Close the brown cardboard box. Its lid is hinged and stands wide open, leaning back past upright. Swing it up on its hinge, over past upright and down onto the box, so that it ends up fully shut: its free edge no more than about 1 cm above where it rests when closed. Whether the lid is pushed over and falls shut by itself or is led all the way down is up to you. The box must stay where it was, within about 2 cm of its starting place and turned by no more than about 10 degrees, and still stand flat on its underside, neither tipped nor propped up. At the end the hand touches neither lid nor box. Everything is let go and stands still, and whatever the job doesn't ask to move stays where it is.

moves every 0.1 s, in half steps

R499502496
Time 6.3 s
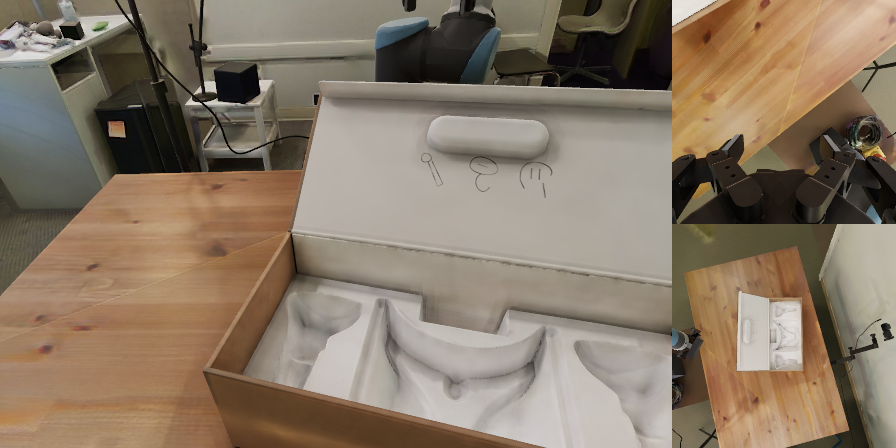C536 R541529418501600499427501568085

R497508488496498501500
R494516473493494504500
R491526457490490507500
R491538440484486509500
R490548424481482512500
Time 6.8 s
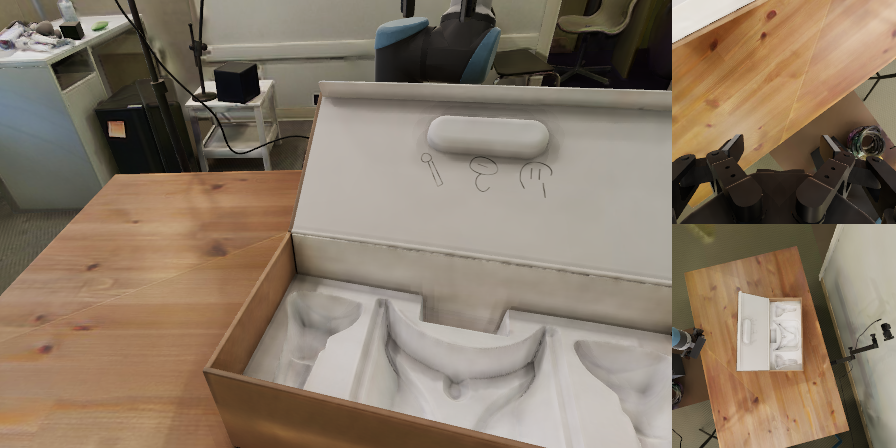C536 R540531414499600495425502566085

R491556413475480516500
R494562404472476517500
R499566398470474519500
R505568396466472520500
R510568399465472521500
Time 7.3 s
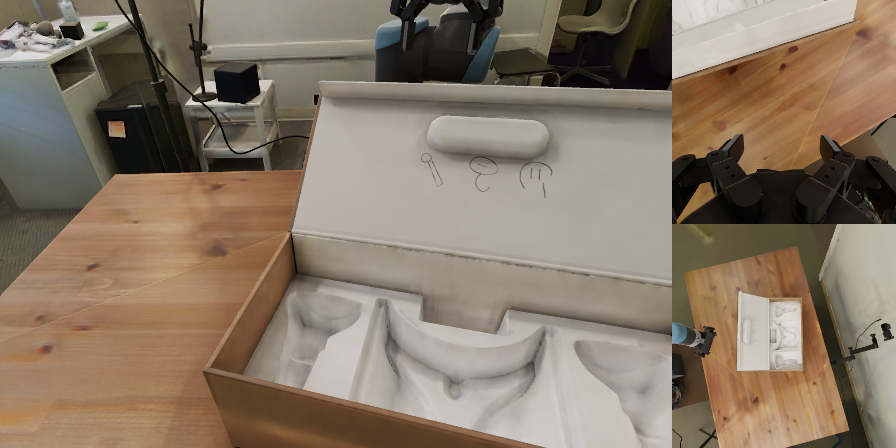C536 R539540398490597478417504555085

R516566406465472521500
R522562412463472522500
R529558422463472522500
R532552432465472521500
R535546444466474520500
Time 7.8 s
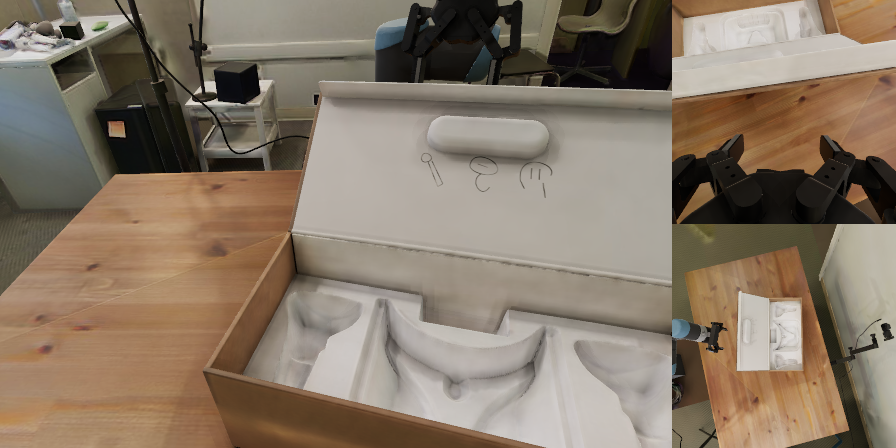C536 R542548384484589457409504541085

R537540456468476520500
R538534466470478517500
R537528477474480516500
R533524484477484513500
R526518490482488510500
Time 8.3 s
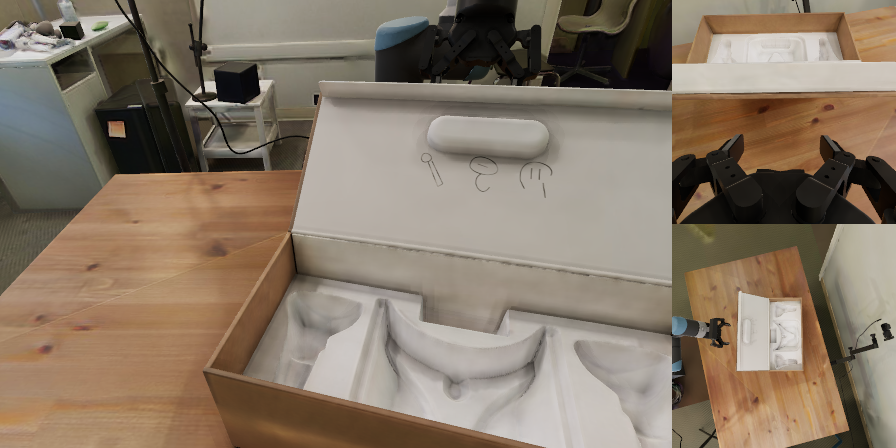C536 R547551379482580442405501531085

R520514496488490508500
R513512500493494504500
R509510502
R505510503
R503508503
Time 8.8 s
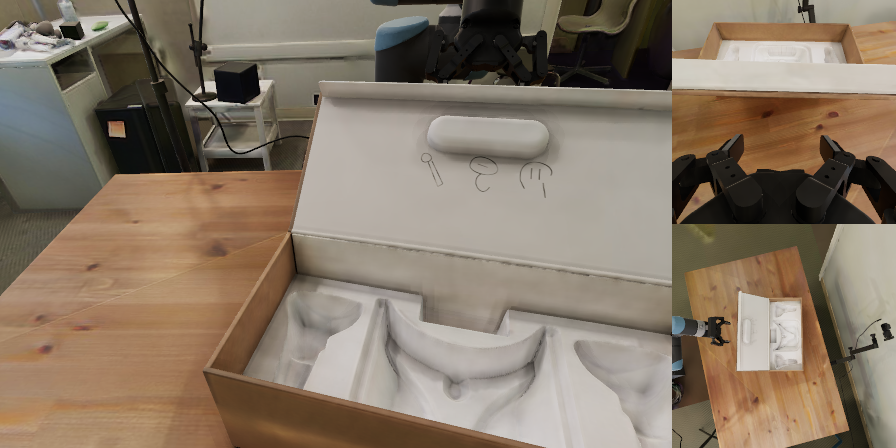C536 R549552378482576438404500528085

R501508504
R501508504
R501506504
R501504502
hold
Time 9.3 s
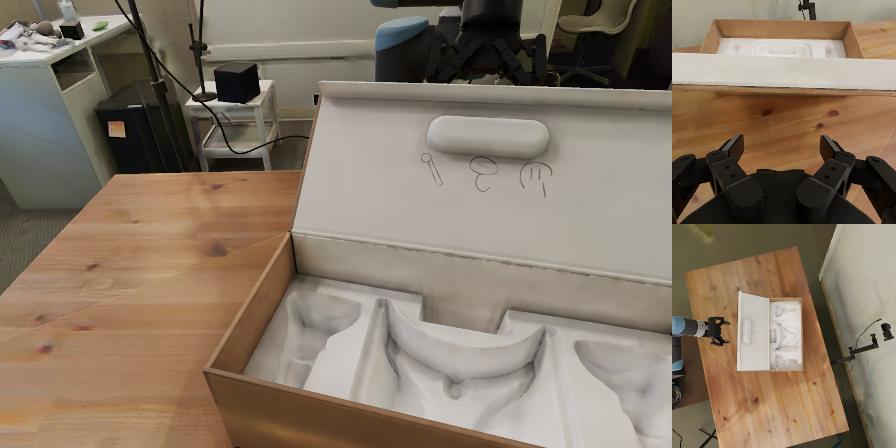C536 R549553378482577438404500527085

hold
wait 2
R498502488490500503500
R497504476481500506500
R496506466473500508500
R496508457467500510500
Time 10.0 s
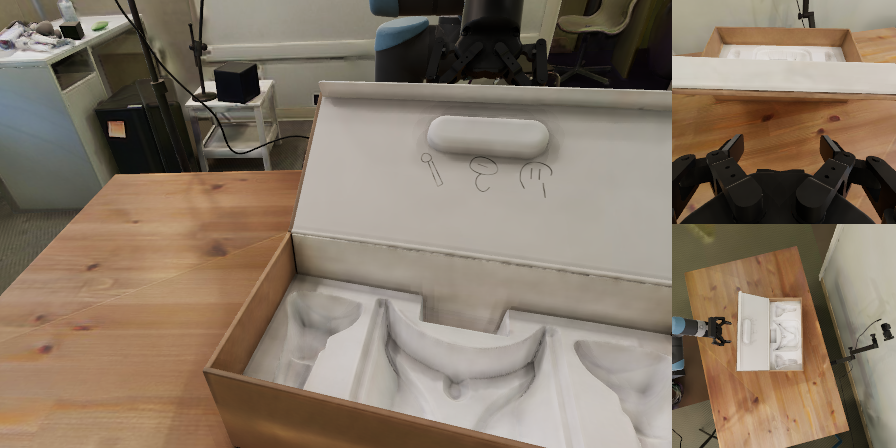C536 R549554376481572434404500527085

R495508456465500510500
R495506454465500510500
R495506454467500510500
R493504454469500509500
R493502454471500509500
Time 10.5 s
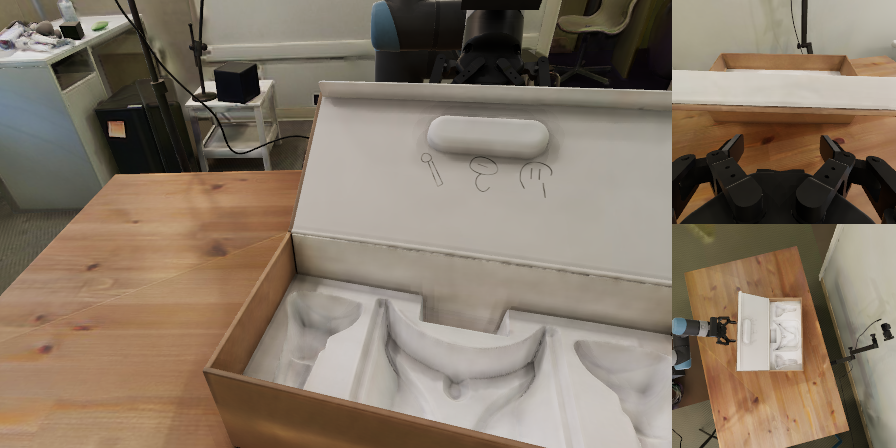C536 R548555369478560423404500527085

R492500452473500508500
R492496452477500507500
R492492450478500504500
R490486453482500503500
R489482455486500502500
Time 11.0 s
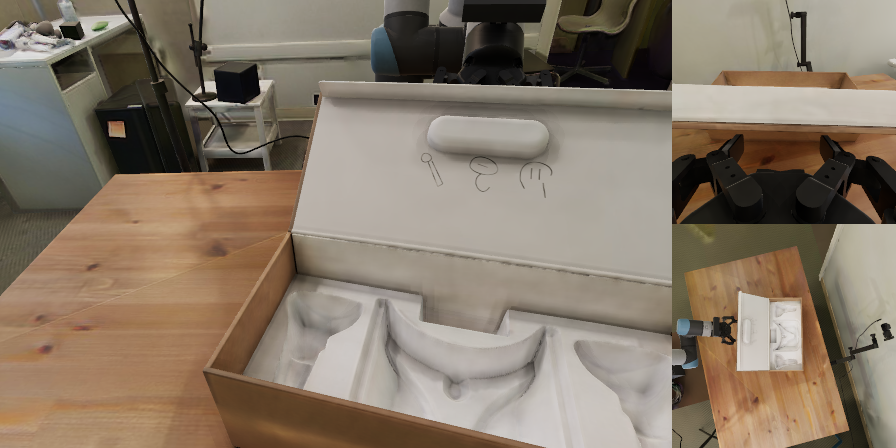C536 R546555362476549416404500528085

R489476457490500503500
R488470460494500502500
R489466462
R489466462
R489464462
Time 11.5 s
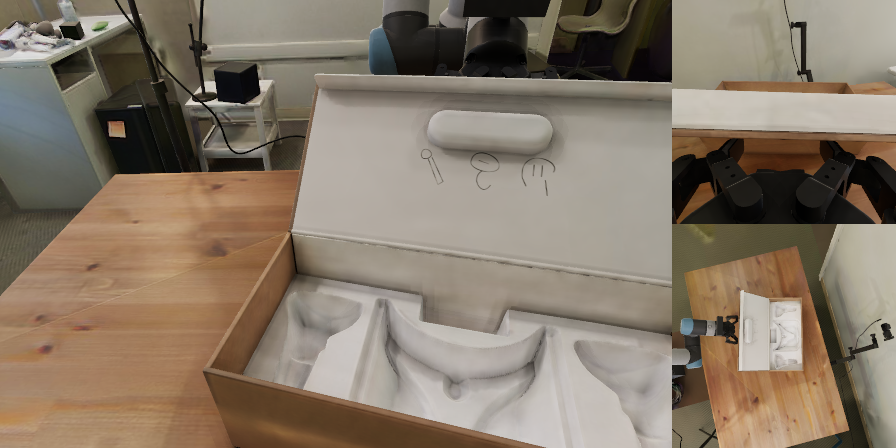C536 R545551356476546415404500527085

R488464460
R488464460
R486464458
R486466458
R486466458
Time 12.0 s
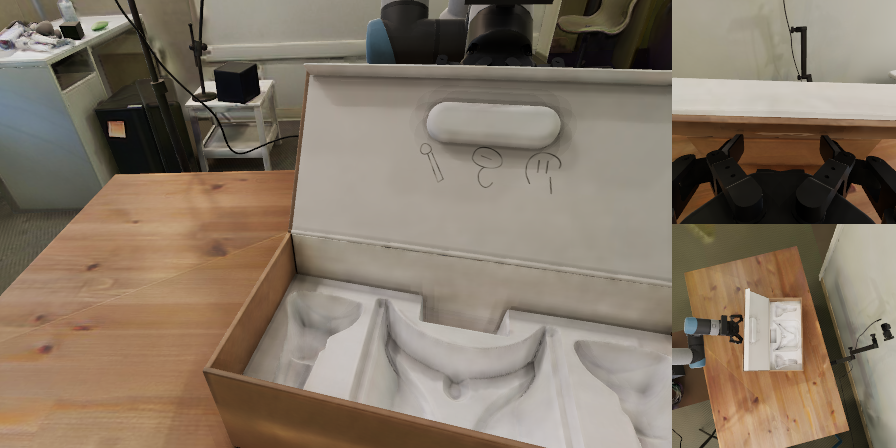C536 R543547351476546415404500527085

R485468456
R487470456
R486474454
R486478454
R486480454
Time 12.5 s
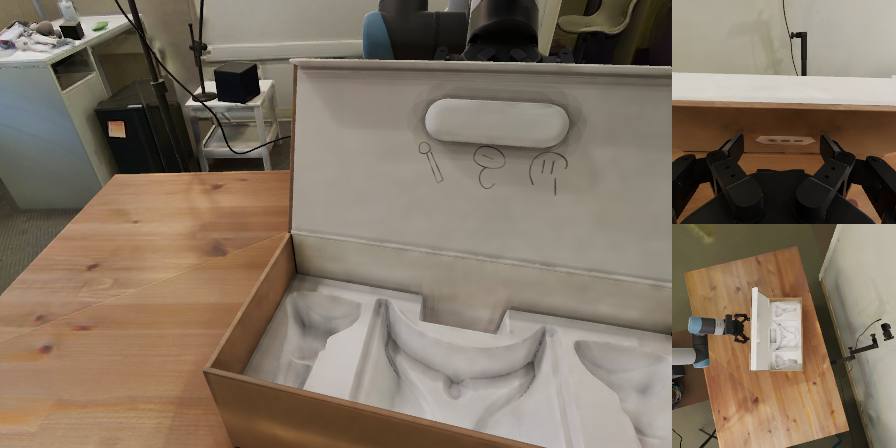C536 R542543344476546415404500527085

R484482453
R484486453
R484488453
R483490451
R485492450
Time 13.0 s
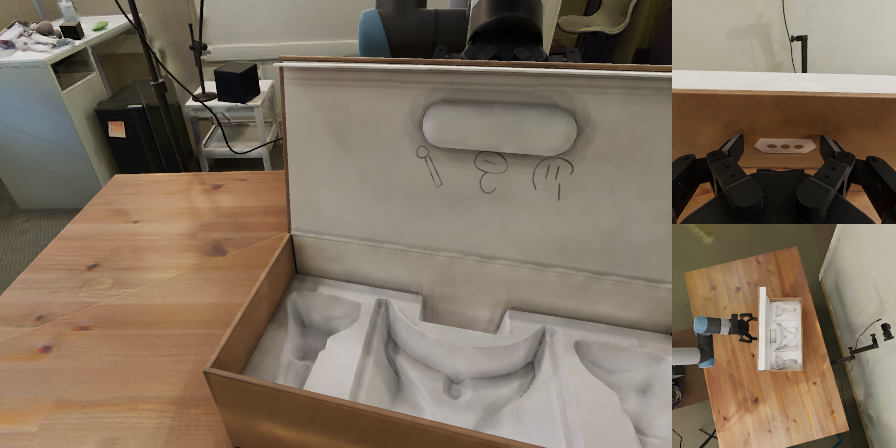C536 R540541338476546414404500527085

R485494450
R485496450
R483498451
R483500451
R483502451
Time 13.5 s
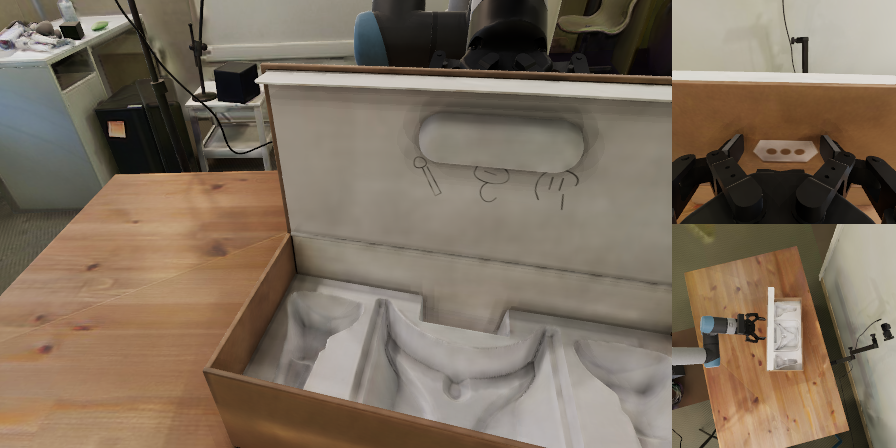C536 R538541331476546414404500527085

R484504453
R484508453
R484510453
R484506455
R486502454
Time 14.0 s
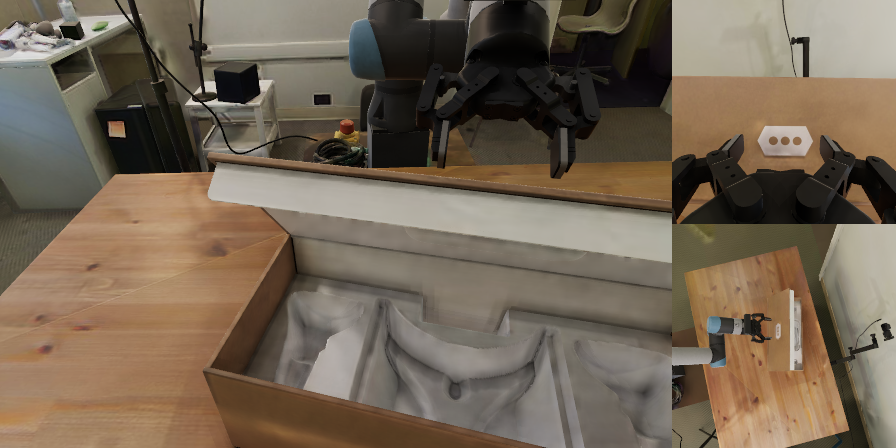C536 R536542324476546414404500527085

R490488467
R492476481
R496466495
R500460506
R502454514
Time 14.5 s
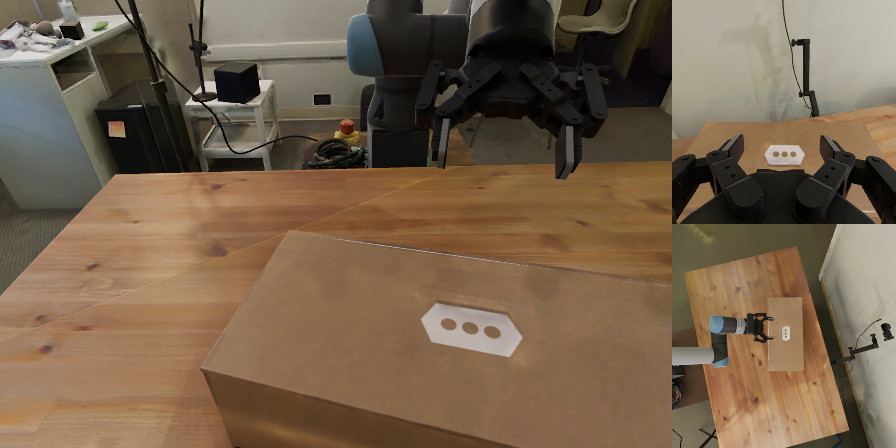C536 R535541321476546415404500527085

R504452520
R505452524
R506454527
R507454529
R509456531
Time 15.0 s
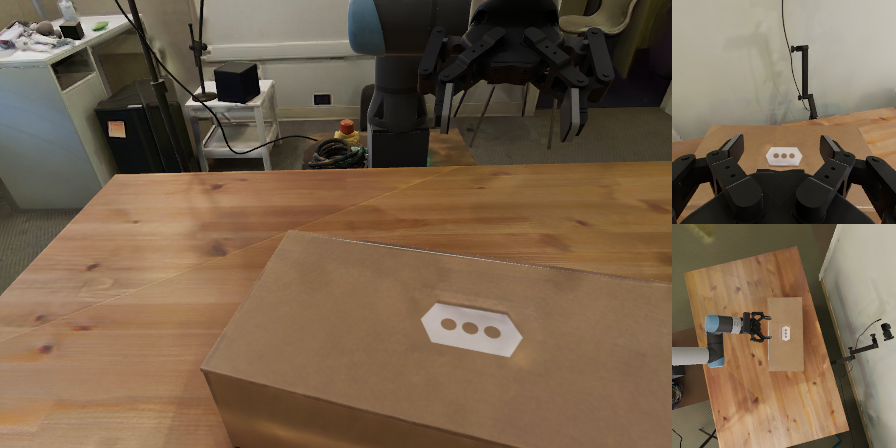C536 R536534325476546415404500527085

R509456531
R509458531
R507468525
R505476517
R503484512
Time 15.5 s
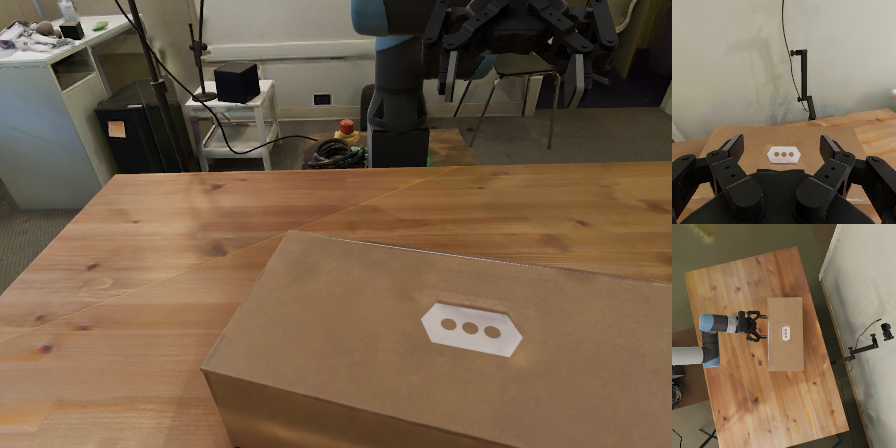C536 R537529329476546415404500527085

R502490506
R501492504
R501494502
R501496502
hold
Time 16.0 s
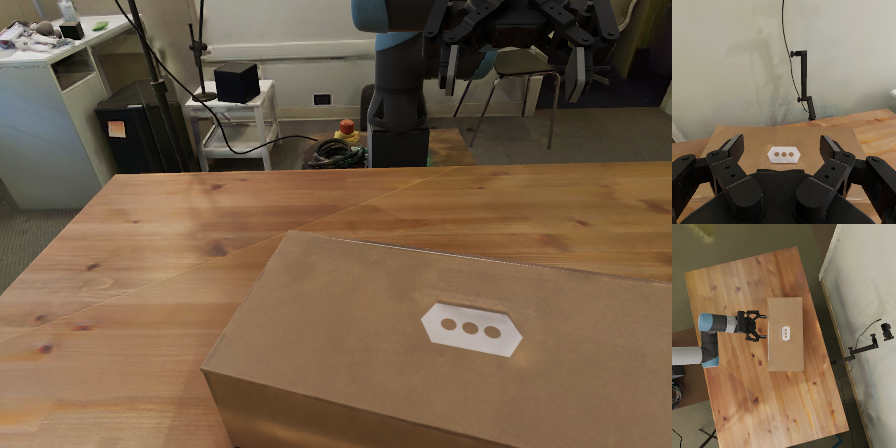C536 R537528329475546414404500528085

hold
hold
hold
hold
hold
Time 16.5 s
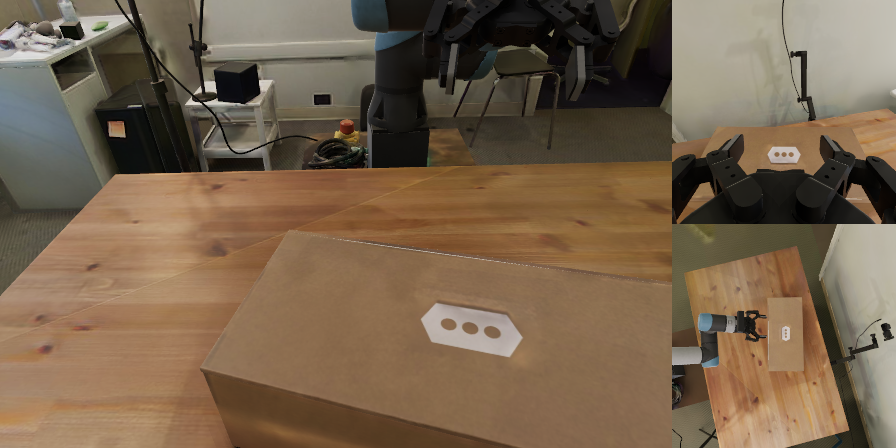C536 R537528329475546414404500528085

hold
hold
hold
hold
hold
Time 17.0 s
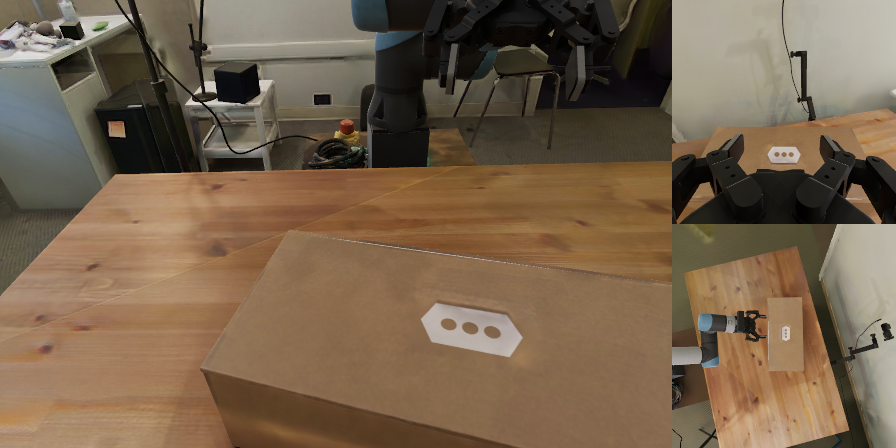C536 R537528329475546414404500528085

hold
hold
hold
hold
hold
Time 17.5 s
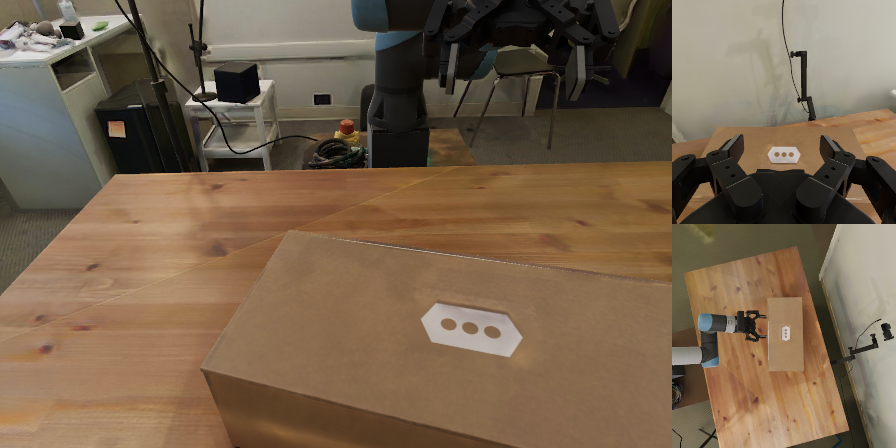C536 R537528329475546414404500528085

done
